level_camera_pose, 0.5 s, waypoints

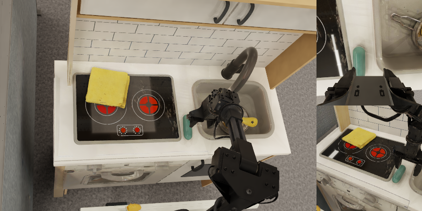R 330 794 309, 0 100 0, 100 0 3, 45. Camera 914, 24 89 38, 96 -26 0
R582698327500600500600500503045

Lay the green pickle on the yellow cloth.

R578699328500600499600500502046
